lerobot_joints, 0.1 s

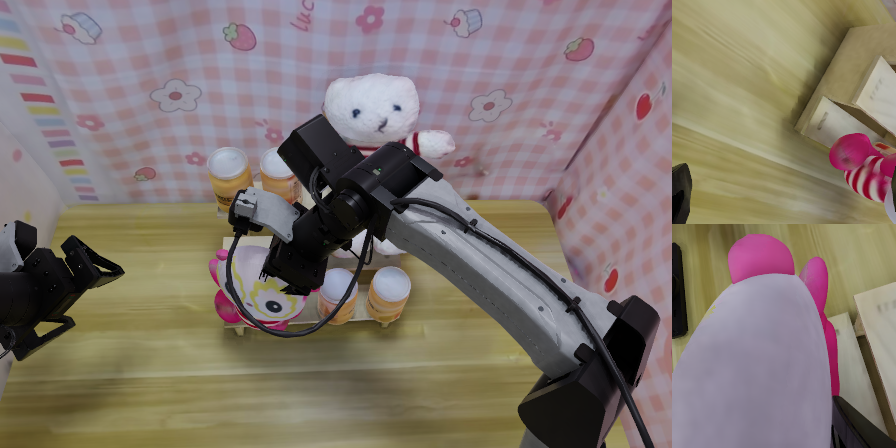R joints 43 107 108 -67 -31 -26, 255 60 235, -10 61 -78, 96 -16 -25, 48. L joints 15 64 69 -76 24 -27, 229 291 224, 39 -32 -86, 51 -71 49, 97. Camera 1 -1 758, 54 -5 -84, -3 -100 4
{"right_j1.pos": 43.1, "right_j2.pos": 107.4, "right_j3.pos": 108.1, "right_j4.pos": -66.7, "right_j5.pos": -31.1, "right_j6.pos": -25.8, "right_grip.pos": 49, "left_j1.pos": 15.4, "left_j2.pos": 64.2, "left_j3.pos": 69.3, "left_j4.pos": -76.0, "left_j5.pos": 24.0, "left_j6.pos": -26.7, "left_grip.pos": 98}

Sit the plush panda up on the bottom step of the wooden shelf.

{"right_j1.pos": 40.5, "right_j2.pos": 114.9, "right_j3.pos": 114.2, "right_j4.pos": -70.8, "right_j5.pos": -36.5, "right_j6.pos": -39.8, "right_grip.pos": 4, "left_j1.pos": 14.9, "left_j2.pos": 64.2, "left_j3.pos": 71.9, "left_j4.pos": -76.3, "left_j5.pos": 22.3, "left_j6.pos": -26.0, "left_grip.pos": 100}
